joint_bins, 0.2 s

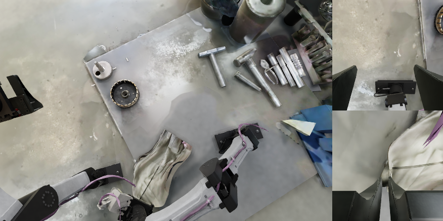R joints 107 141 140 -79 15 63, -132 152 103, 20 24 -95, 68 -73 -4, 9. L joints 11 88 114 -90 5 9, 281 378 308, 45 0 -89, 1 -100 0, 87. Camera 73 -3 784, 18 -5 -98, -27 -96 0

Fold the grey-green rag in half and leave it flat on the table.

128 128 128 128 128 128 0 128 128 128 128 128 128 255
